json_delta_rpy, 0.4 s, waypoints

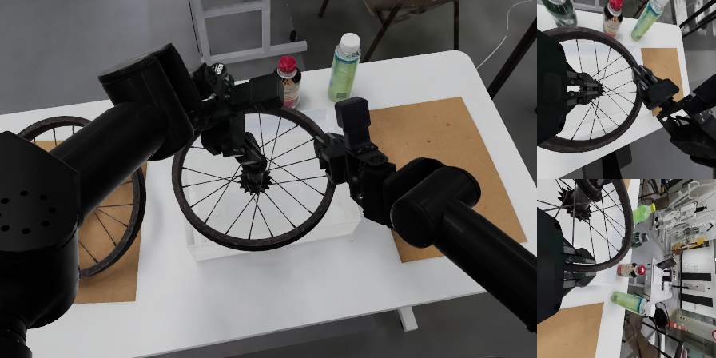R 615 -122 119, 79 21 -58, 26 -97 -1, 18. L 576 27 168, -5 -44 -90, -99 13 0, 9. Camera 142 49 892, 46 -6 -88, -12 -99 0

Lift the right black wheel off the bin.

{"right": {"position": {"x": 0.6, "y": -1.3, "z": 0.1}, "rotation": {"roll": -0.1, "pitch": -0.1, "yaw": -0.2}, "grip": 0.00}, "left": {"position": {"x": -1.7, "y": 0.0, "z": -0.9}, "rotation": {"roll": 0.5, "pitch": 0.4, "yaw": 8.2}, "grip": 0.00}}
